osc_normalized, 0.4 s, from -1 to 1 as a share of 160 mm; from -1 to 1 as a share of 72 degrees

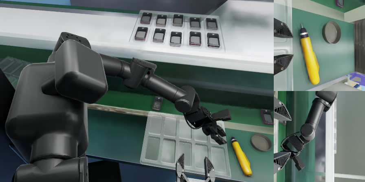R 402 -139 361, 34 94 -9, 94 -34 0, 71. L 680 41 86, 67 -24 -71, -35 -94 -1, 39. Camera 159 -400 1016, 11 67 -73, 99 -17 -1

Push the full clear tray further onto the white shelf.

[0.000, 0.000, 0.000, 0.000, 0.000, 0.000, -0.29, 0.002, 0.003, 0.002, 0.000, 0.000, 0.000, 0.27]
